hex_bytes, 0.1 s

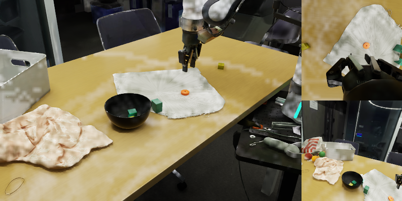R 163 505 1129, -1 100 2, -65 1 -76, 53. Camera 606, 0 51 86, 100 0 0

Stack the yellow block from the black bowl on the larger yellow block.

8028BA7EF7FF7FE85163A
